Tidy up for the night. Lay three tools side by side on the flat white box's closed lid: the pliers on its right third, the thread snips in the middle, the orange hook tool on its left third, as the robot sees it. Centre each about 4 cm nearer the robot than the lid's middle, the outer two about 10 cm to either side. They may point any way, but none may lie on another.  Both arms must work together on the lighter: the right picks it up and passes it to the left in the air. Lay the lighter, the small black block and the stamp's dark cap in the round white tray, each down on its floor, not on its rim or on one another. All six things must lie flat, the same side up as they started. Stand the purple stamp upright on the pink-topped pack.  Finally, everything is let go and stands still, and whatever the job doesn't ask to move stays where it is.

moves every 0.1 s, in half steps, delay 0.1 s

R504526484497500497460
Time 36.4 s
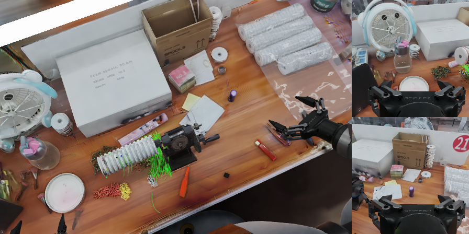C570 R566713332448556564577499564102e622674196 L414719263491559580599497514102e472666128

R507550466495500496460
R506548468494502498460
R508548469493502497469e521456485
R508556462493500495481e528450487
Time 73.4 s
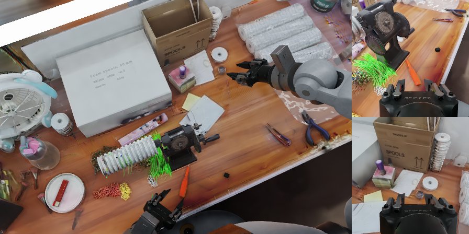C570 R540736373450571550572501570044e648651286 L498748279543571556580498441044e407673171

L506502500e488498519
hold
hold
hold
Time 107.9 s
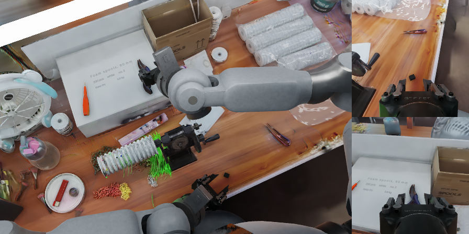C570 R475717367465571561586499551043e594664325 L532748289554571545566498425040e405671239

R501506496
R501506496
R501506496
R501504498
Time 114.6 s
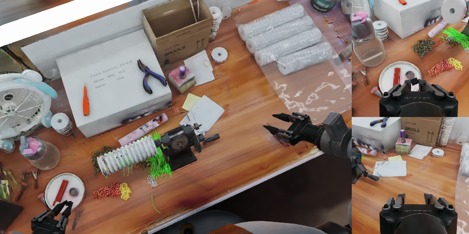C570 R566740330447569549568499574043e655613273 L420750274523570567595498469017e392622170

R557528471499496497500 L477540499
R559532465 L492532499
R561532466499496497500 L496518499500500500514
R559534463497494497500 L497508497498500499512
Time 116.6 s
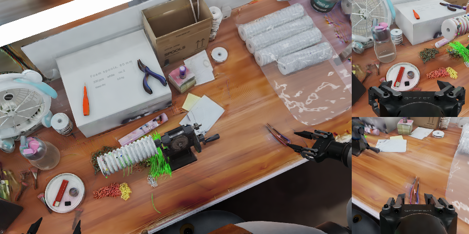C570 R584749319446571545564499577043e655610274 L421734263507565575600498493101e399606161

L506492490501496498500
L504492489502494501500
L505494491
L505498493
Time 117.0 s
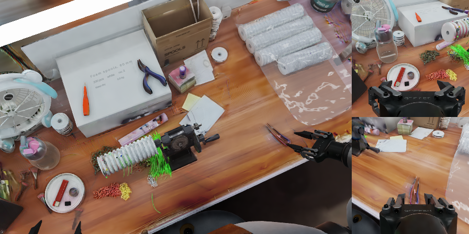C570 R584749319446571545564499577043e655610274 L422733262504564577600498496101e400605160

hold
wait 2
R485520516500504500500
R471542530500508500500
R472532523
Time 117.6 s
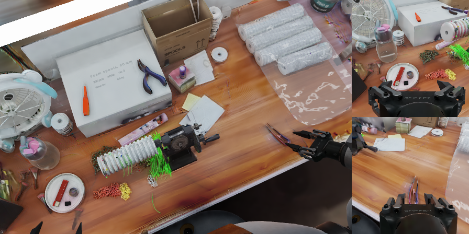C570 R582752321447571546565499576043e655612275 L422733261504564577600498496101e400604160

R486530514
R495538513500504500500
R495528507500504500460
R499510497500500500460
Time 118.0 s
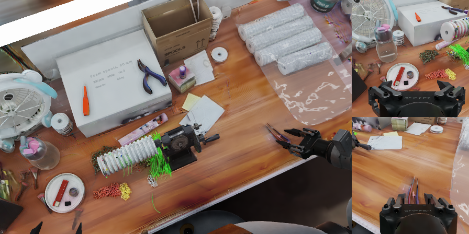C570 R579758325448571548567499574037e654621279 L422733261504564577600498496101e400604160

R503502497500500500468
R503502497498500499476
R501502496498500499476
R501502496498500499476
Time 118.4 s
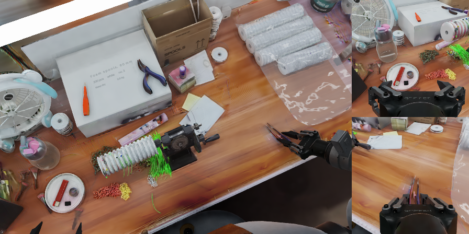C570 R579759325448571548567499574025e654621279 L422733261504564577600498496101e400604160

R501480496
R501458496
R498436506
R495426507
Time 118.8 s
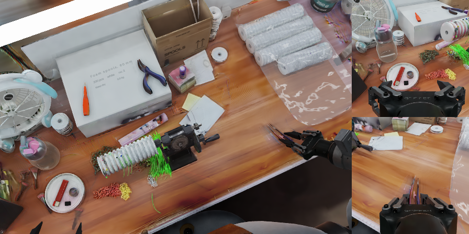C570 R579756323449572547567500574025e655618278 L422733261504564577600498496101e400604160

R495452507
R496480505
R497494503
R496496505
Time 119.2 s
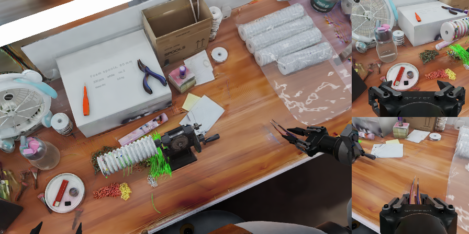C570 R579747324448572547567499574025e655611274 L422733261504564577600498496101e400604160

R496496505
R496496505
R497496503
hold
hold
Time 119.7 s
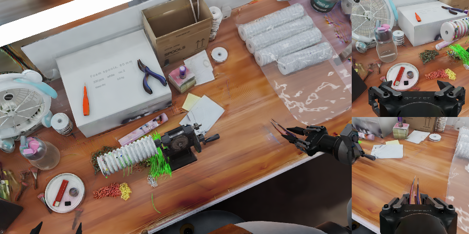C570 R579747324448571547567499574025e655611274 L422733261504564577600498496101e400604160

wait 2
R476490512
R450478523502502501490
R437472529
R435474524503502503490
R435472528
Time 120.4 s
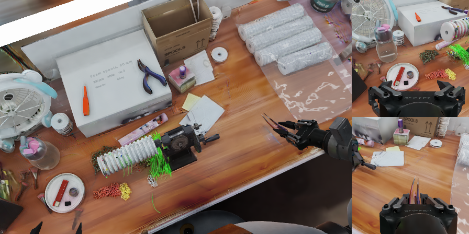C570 R571743329449571549568498573025e655612274 L422733261504564577600498496101e400604160

R432472525
R433470530500502504490
R431470529
R432470527503500503490
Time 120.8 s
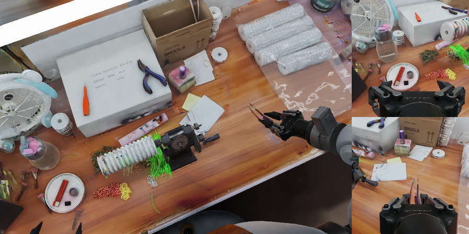C570 R560739334449570550570499572025e655616276 L422733261504564577600498496101e400604160

R433470530
R433472528503502503490
R433470530
R432472525
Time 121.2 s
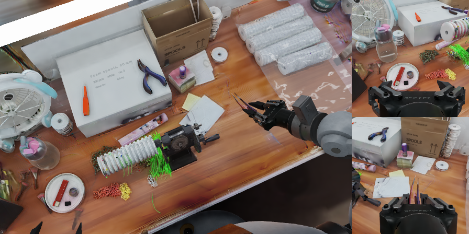C570 R548733340450569552571499571025e654623279 L422733261504564577600498496101e400604160

R433470530501502503490
R433470528
R430472524503500503490
R430474526
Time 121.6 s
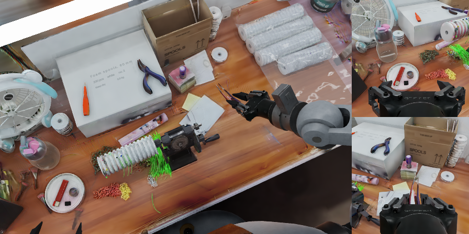C570 R535728345450569553572499569025e652632286 L422733261504564577600498496101e400604160

R431476523503502503490
R430478524e468568533
R428484519e461574534
R431486516501502503490
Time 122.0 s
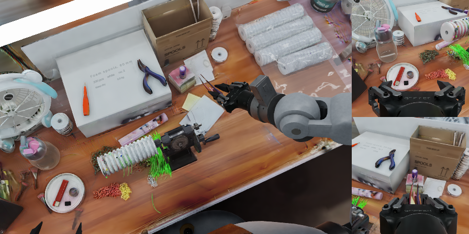C570 R520723351449567555573499569025e645645294 L422733261504564577600498496101e400604160

R430488514500504500490
R425490510
R423488511499502502490
R426494508
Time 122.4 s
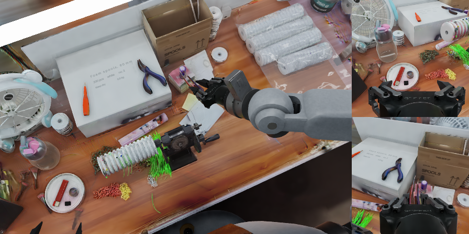C570 R506721353451567556574499567025e634657302 L422733261504564577600498496101e400604160

R423496504498502499490
R426498501
R425496501498502499490e422526545
R426502501e421518544
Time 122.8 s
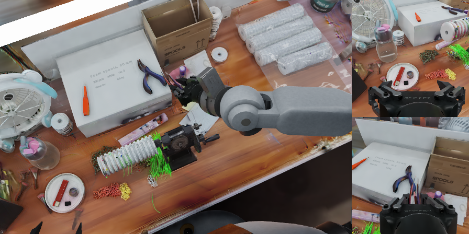C570 R491720354452568556575499566025e620667310 L422733261504564577600498496101e400604160

R423502498499500497490
R427506495
R424504496499502497490
R429506496e419504531
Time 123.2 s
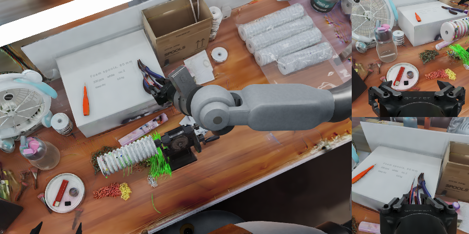C570 R477720354454569556576499565025e604671317 L422733261504564577600498496101e400604160

R426506497498502499490e419496531
R429508500
R432510497499502497490
R460510499
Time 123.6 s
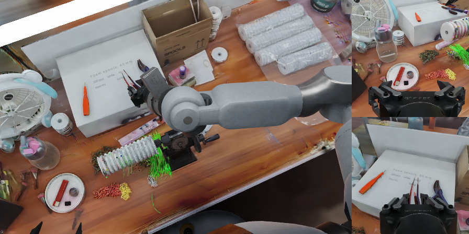C570 R464720353455570555577500564025e590672321 L422733261504564577600498496101e400604160

R473518502e468484516
R478530507e475482514
R478530507
R483526504
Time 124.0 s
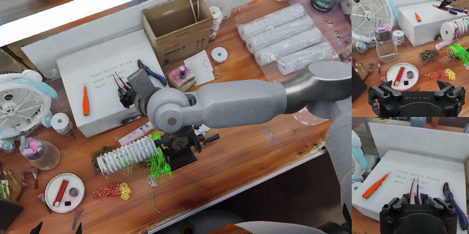C570 R456724354456570555578499563025e582671323 L422733261504564577600498496101e400604160

R486522503
R487520499
R492516499499502497490e484490507
R496516499e490488509
